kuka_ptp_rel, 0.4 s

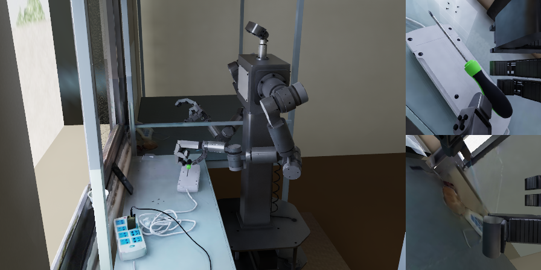R joints -114 90 -140 86 39 115 134, 360 -417 162, 93 3 -36, -15 94 -30, 124, tips -60 -28 152, -103 -169 146, -79 -190 142, -6 -90 64. L joints -65 -97 -69 104 -75 -19 -68, 366 76 67, 5 9 -99, 97 -24 3, 17, tips -56 93 117, -60 123 118, -29 127 116, -11 105 33. Camera 469 1838 865, -9 -93 -34, -99 10 0

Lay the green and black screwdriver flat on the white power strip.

L: PTP_REL {A1 -1.32, A2 1.88, A3 2.12, A4 -2.32, A5 -6.10, A6 3.05, A7 4.45}
L: GRIP(15.1)
L: SET_thumb({thumb_x 0.3, thumb_y 0.6, thumb_z -0.9})
